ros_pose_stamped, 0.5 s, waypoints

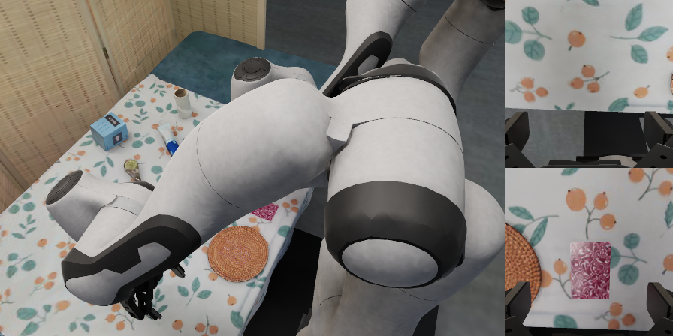R 309 -49 147, 1 1 -100, -2 -100 -1, 85. L 335 307 158, -38 1 -93, 0 -100 -1, 85. Camera 69 491 926, 25 -56 -79, -92 -40 0
right_pose: {position: {x: 0.3085, y: -0.0489, z: 0.1470}, orientation: {x: -1.000, y: 0.008, z: -0.004, w: 0.005}}
right_gripper: {position: 0.0848}
left_pose: {position: {x: 0.3345, y: 0.3073, z: 0.1579}, orientation: {x: -0.981, y: 0.001, z: 0.193, w: 0.006}}
left_gripper: {position: 0.0849}

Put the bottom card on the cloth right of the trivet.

right_pose: {position: {x: 0.3128, y: -0.0494, z: 0.1450}, orientation: {x: -1.000, y: 0.008, z: 0.000, w: -0.001}}
right_gripper: {position: 0.0850}
left_pose: {position: {x: 0.3347, y: 0.3072, z: 0.1575}, orientation: {x: -0.981, y: 0.000, z: 0.194, w: 0.005}}
left_gripper: {position: 0.0850}
